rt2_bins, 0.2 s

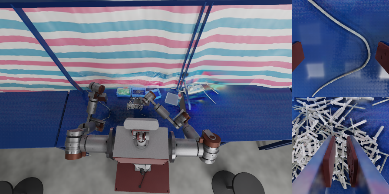R 513 67 37, 39 24 -89, 1 -97 -25, 12. L 460 422 107, -2 0 -100, -1 -100 0, 84. Camera -176 -26 1421, 48 1 -88, 4 -100 1

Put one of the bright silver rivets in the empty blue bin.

0 128 129 126 128 128 128 222 128 128 128 128 128 128 0
